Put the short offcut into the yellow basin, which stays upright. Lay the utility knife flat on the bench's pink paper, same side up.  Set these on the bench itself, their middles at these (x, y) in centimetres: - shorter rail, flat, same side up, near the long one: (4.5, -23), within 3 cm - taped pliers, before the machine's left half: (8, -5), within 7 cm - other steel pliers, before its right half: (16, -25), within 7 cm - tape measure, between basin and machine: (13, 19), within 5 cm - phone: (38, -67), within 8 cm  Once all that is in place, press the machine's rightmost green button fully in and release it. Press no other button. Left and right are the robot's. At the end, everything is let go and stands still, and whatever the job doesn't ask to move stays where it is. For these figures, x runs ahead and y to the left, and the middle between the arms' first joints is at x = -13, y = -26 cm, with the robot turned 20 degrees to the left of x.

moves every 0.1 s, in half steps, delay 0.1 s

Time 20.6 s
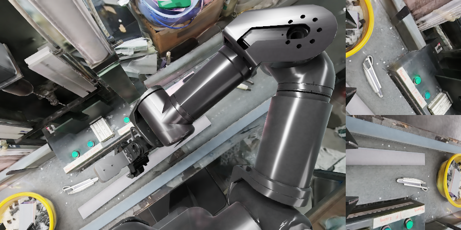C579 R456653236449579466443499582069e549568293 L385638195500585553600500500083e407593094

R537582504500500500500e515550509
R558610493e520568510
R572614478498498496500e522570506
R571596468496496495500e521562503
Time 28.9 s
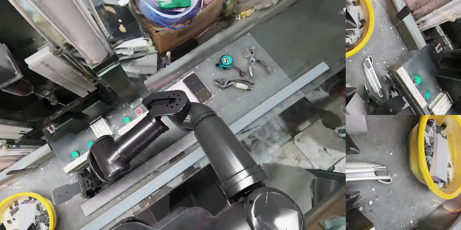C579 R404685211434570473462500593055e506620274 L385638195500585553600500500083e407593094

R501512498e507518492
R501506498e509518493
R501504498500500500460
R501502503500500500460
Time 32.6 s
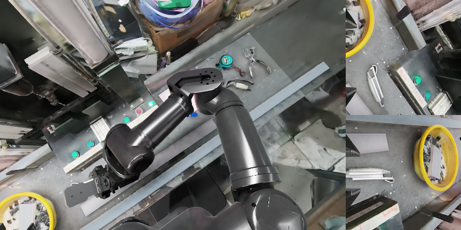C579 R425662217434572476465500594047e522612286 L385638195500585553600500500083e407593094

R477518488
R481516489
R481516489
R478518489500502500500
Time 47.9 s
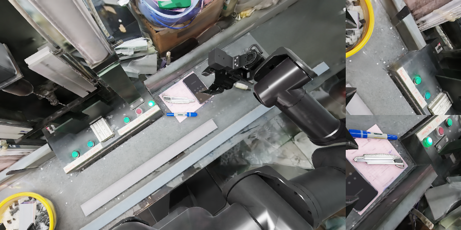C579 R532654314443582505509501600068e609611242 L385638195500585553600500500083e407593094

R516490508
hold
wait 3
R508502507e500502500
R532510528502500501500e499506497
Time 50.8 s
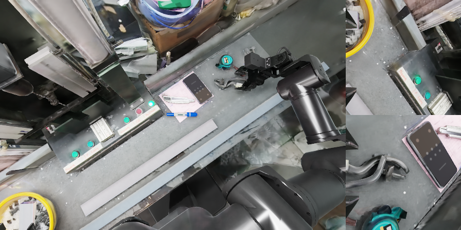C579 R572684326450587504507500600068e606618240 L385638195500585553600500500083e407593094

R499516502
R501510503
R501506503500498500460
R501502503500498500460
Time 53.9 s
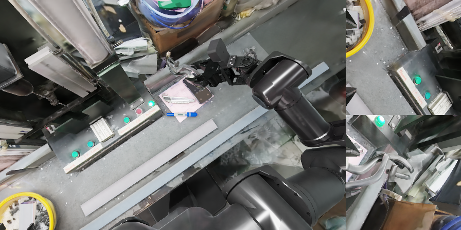C579 R509649314426563523535507593048e606618242 L385638195500585553600500500083e407593094

R440500359490488485490e497504505
R461508358495484481490e497504505
R480512367502482478490e498504503
R494514378504482477490e498504503
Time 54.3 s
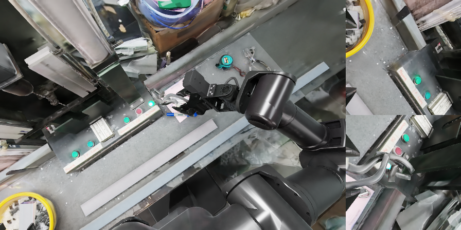C579 R501651286434574513527507596048e605618242 L385638195500585553600500500083e407593094

R504512395505482480490e498504503
R512510418508484484490e499502502
R511508443507488488490e500502500
R508504467504492493490e500502500
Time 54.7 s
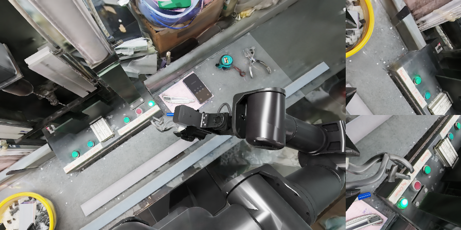C579 R504654268443582509517501599048e605618243 L385638195500585553600500500083e407593094

R503502488e500502500
hold
hold
hold
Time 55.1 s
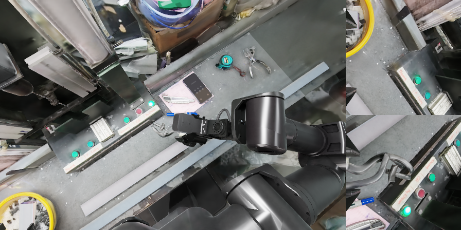C579 R504654266444582509515500599048e605619243 L385638195500585553600500500083e407593094

hold
R496498502e497502501
R492498502498502503490e495508501
R482500503496502507490e490514501
R472500504492504509490e484522504
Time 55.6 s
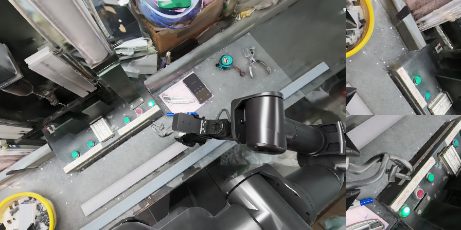C579 R502654266442581508516502599048e604620243 L385638195500585553600500500083e407593094

R463500503491504511490e478530510
R454500503489502514490e472536509
R445498502488502516490e466540510
R436498499485502517490e457542517
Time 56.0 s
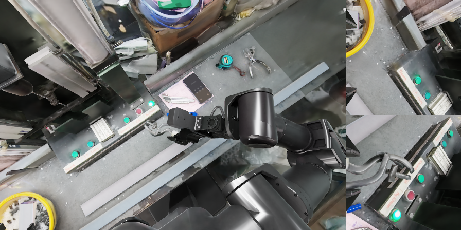C579 R494655267435576503518511598048e598627245 L385638195500585553600500500083e407593094

R426496495484500519490e450544521
R418496488484496519490e443546524
R410494483484494519490e434544528
R402492476485492517490e426542535
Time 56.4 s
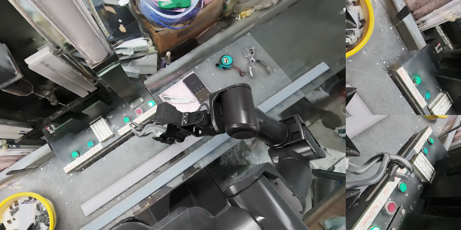C579 R479654264426568494514524596048e588635249 L385638195500585553600500500083e407593094

R396492468485488514490e418538540
R392490459486484512490e412530543
R391488449488482512490e408524545
R394488439492478509490e405514546
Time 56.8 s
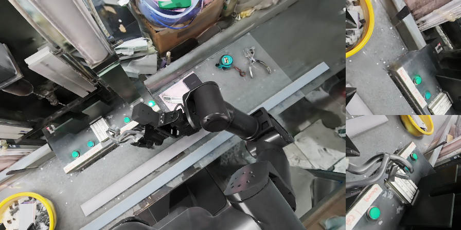C579 R455653255422559479501535594048e569642258 L385638195500585553600500500083e407593094

R397492431495476504490e401506548
R402496425500474500490e396496550
R413500420504472498490e397488548
R423508419508472495490e402478544
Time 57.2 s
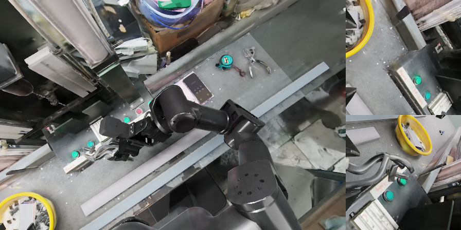C579 R439653242426559467486536592048e552642265 L385638195500585553600500500083e407593094

R432518422511474493490e405470541
R445526428518474490490e407464538
R456534437521476489490e412458534
R465540449523478488490e419454531
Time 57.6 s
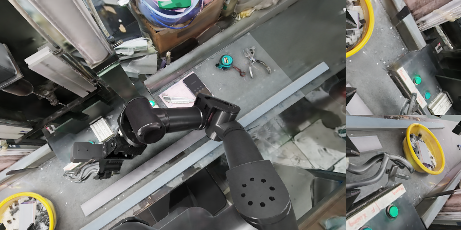C579 R427660226438568461471526592048e533635273 L385638195500585553600500500083e407593094

R476548462526480488490e426452526
R482548475528482489490e433450523
R488548488528486489490e440452518
R493546500528488489490e447454515
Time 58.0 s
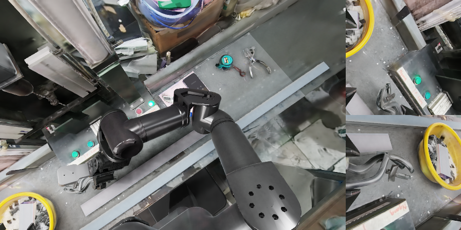C579 R424669221448579468462513592048e520627277 L385638195500585553600500500083e407593094

R496542507525490489490e454458510
R497536512523492493490e463462508
R498528515519494495490e473468507
R498520515515496495490e479476504
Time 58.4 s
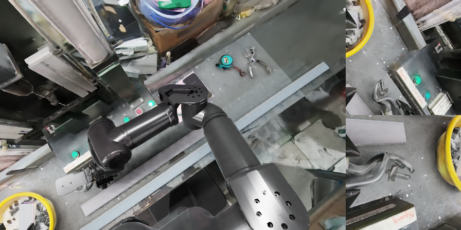C579 R424676222454585475458503590048e514621278 L385638195500585553600500500083e407593094

R497512512509498496490e486486501
R499506509e495492501
R500502504
R500500504
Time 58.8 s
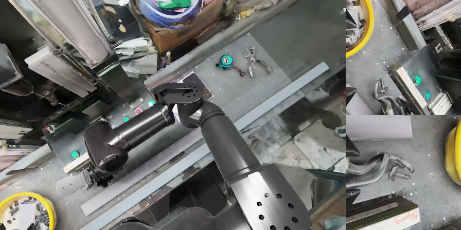C579 R423677224455587478457500590048e512619278 L385638195500585553600500500083e407593094

R500500504
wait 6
R507510504
R511518509
R515524509
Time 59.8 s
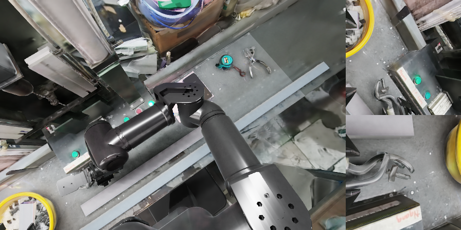C579 R424679225455587479457500590048e513619279 L385638195500585553600500500083e407593094

R514520504
R508522498
R502526497
R503532495
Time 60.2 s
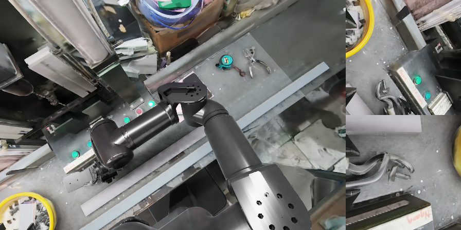C579 R425683226455587479457500590048e515620279 L385638195500585553600500500083e407593094

R504524498
R504514498
R501508498
R501506498500500500519
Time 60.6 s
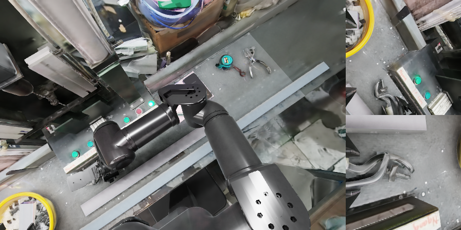C579 R426686226455587479457500590048e516621279 L385638195500585553600500500083e407593094

R501504498500500500519
R501502498500500500516
R501504498500500500505
hold
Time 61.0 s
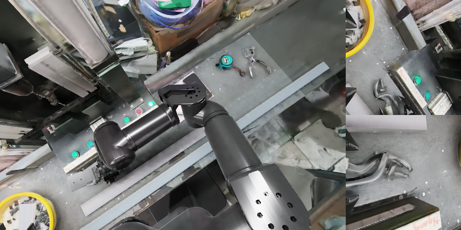C579 R426686226455587479457499590065e516621279 L385638195500585553600500500083e407593094

hold
hold
R503478499
R502456501
R520426510
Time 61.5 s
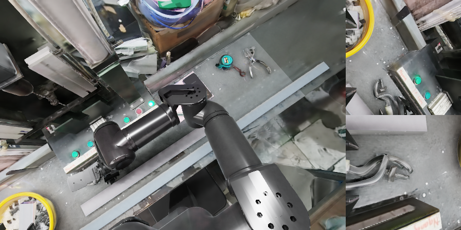C579 R427681225456587478457500590065e518619281 L385638195500585553600500500083e407593094

R543410518
R567416528501500503534e557452546
R583426533501500503534e576448548
R593432539502500501524
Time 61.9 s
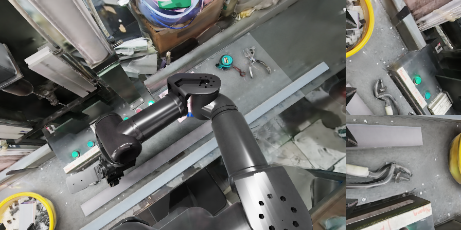C579 R442666230456587478457501590095e528612287 L385638195500585553600500500083e407593094

R595432536502500501507
R592432537
R593432535
R592432537
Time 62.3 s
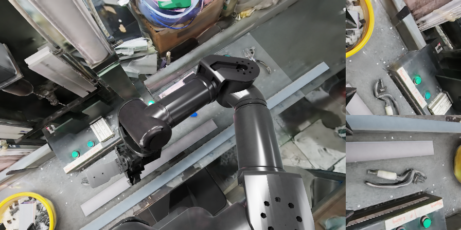C579 R459654235456587478457501590099e545603291 L385638195500585553600500500083e407593094

R595432536e616428502
R594432538e624424488
R592432537
R592432537
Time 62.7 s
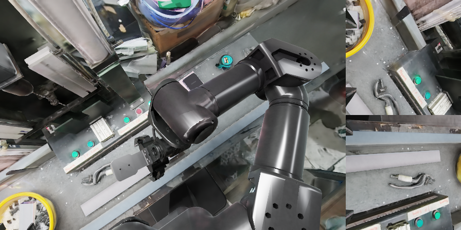C579 R478641241456587477456502590099e569591288 L385638195500585553600500500083e407593094

R594432538
R582440538505502503500
R573448534506502501500
R542472520
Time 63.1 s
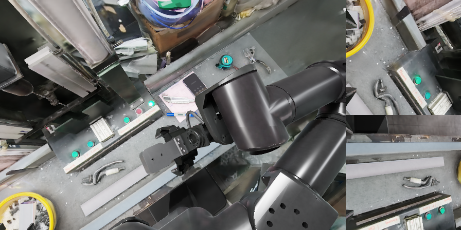C579 R497629247456587477456501590099e592581276 L385638195500585553600500500083e407593094

R512490512
hold
hold
R499498502499502502500e506498494
R496496507496504502500e507498492
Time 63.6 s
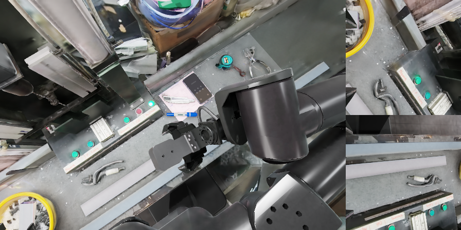C579 R497628248455587478457500590099e597578271 L385638195500585553600500500083e407593094

R492496516493508503500e506500494
R486494527489514503500e506502494
R485494537486518503500e506502494
R482492550484522504500e508502491
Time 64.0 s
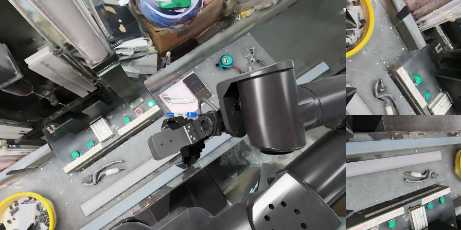C579 R494626254450584476466506594099e599579269 L385638195500585553600500500083e407593094

R485496563483526506500e512502488
R489504577481530505500e513500487
R497512587480534502500e510498487
R504522598481536500500e508494491
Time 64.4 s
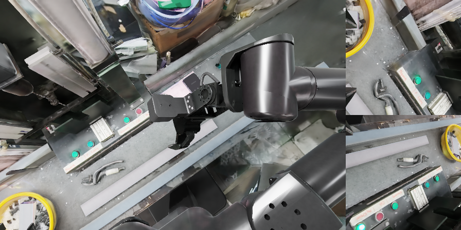C579 R492626267444579477483516597099e600578268 L385638195500585553600500500083e407593094

R516532610485538498500e508488491
R528544617486538496500e506482490
R543556619486540492500e504476493
R559568624488540488500e499476497
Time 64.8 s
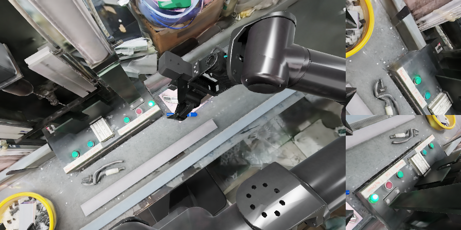C579 R496633290439578485509525596099e601577266 L385638195500585553600500500083e407593094

R572576625492540486500e497478501
R584578618493536484500e493480503
R596578613497534482500e490480508
R602578606498532480500e487482511
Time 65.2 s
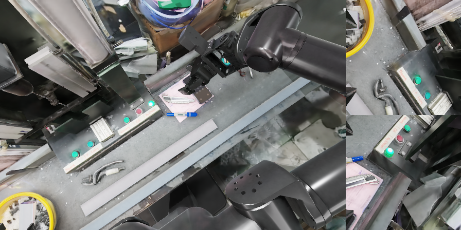C579 R514649317446584499538525589099e600572267 L385638195500585553600500500083e407593094

R607576597501528479500e485484514
R608574588502524478500e483486518
R607568578502522478500e479488520
R605562570504518477500e479492520
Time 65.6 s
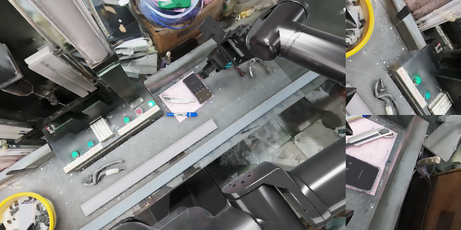C579 R535662335460591509556517581099e596570271 L385638195500585553600500500083e407593094

R601556561504514477500e479496520
R592550553503512479500e478500522
R583544545504510481500e479502520
R572538536503506483500e480502518
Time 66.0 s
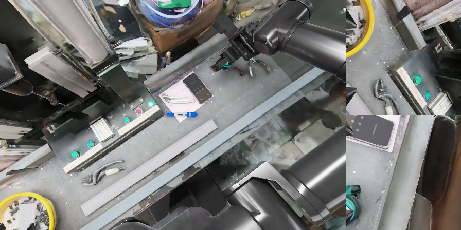C579 R552671346473595515564506577099e593570274 L385638195500585553600500500083e407593094

R560530529502504485500e484504516
R547522523503502488500e486504512
R532518517502502492500e489504510
R520510510e494502506
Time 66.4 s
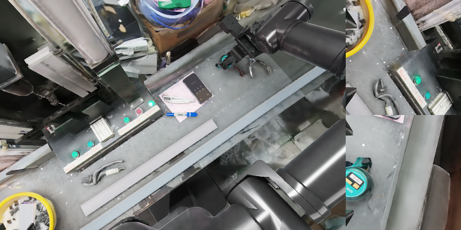C579 R560675350480596517566500575099e590570276 L385638195500585553600500500083e407593094

R510504503e496500502
hold
hold
hold
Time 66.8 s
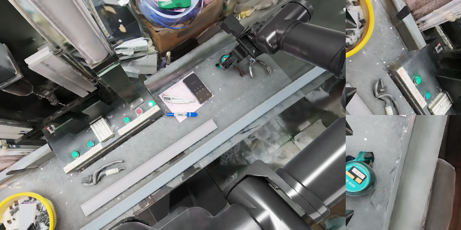C579 R561675350480597517566500575099e590570277 L385638195500585553600500500083e407593094

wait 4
R498510503500510500500
R499520506500518500500
R501530503498512499500
R503534499
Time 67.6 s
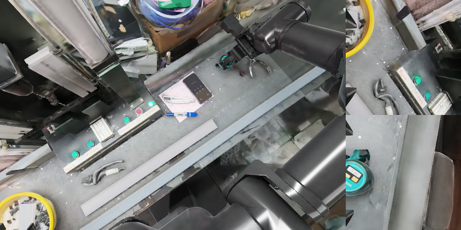C579 R561678351481596519571500570099e588571278 L385638195500585553600500500083e407593094

R502534497
R502534497
R501532498
R503528499
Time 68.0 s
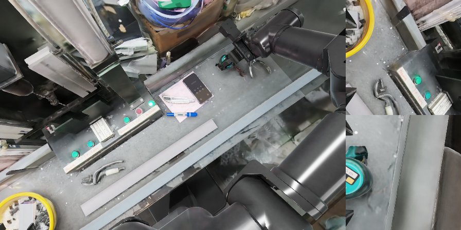C579 R561685351481597518571500570099e586574280 L385638195500585553600500500083e407593094

R504520498
R503512499
R500506500501500498461
R500502500501500498461
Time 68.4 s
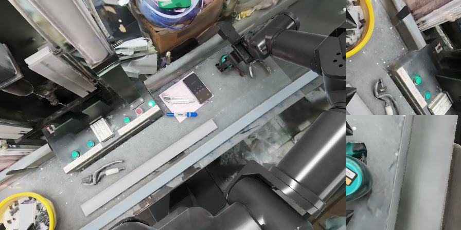C579 R561687351482597519571500570091e585575281 L385638195500585553600500500083e407593094

R498500499500500500470
R498502499500500500479
R498502499500500500479
R499500497500500500479
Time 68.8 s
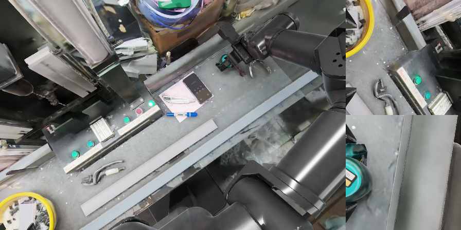C579 R561687352482597519571499570082e586574281 L385638195500585553600500500083e407593094

R501484498
R500466500
R492440493
R485420482
R473420460
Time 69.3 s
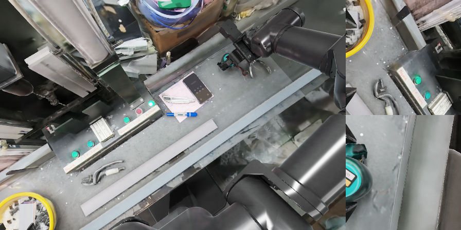C579 R561676346484597517572499570082e592571275 L385638195500585553600500500083e407593094

R463428445
R459442440503500507490
R463444445
R481462473
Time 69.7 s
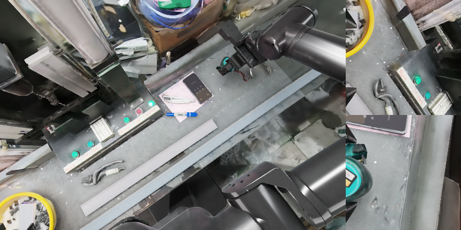C579 R555668335482597518572501569082e598569269 L385638195500585553600500500083e407593094

R497484498
R501496503
R499496502
R498496503
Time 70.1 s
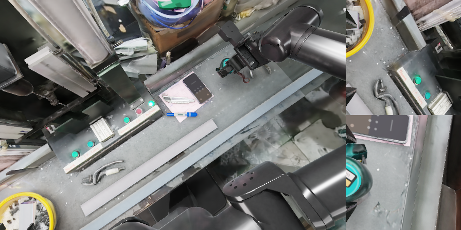C579 R555666334482597518572500570082e599565267 L385638195500585553600500500083e407593094

R498496503
R500496504
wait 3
R495500497e500502500
R480504486e504506498
R458510465501498503490e509510493
R435514445501498505490e513516489
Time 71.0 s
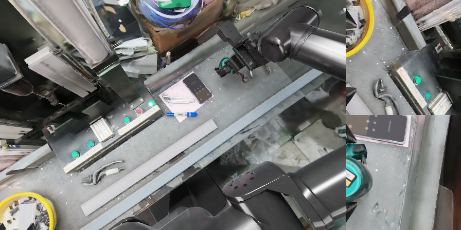C579 R551666333482596520572499570082e599566266 L385638195500585553600500500083e407593094

R421512429502498508490e514520488
R409508415502496508490e516524489
R403500400500494507490e513526489
R401494389500492507490e512528491
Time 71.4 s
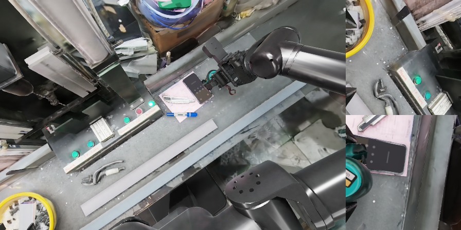C579 R535668317479595522571500570082e602570264 L385638195500585553600500500083e407593094

R406486385500492507490e510530494
R416480380500490504490e507530497
R429476385499488502490e503526502
R444474394500488500490e501524503
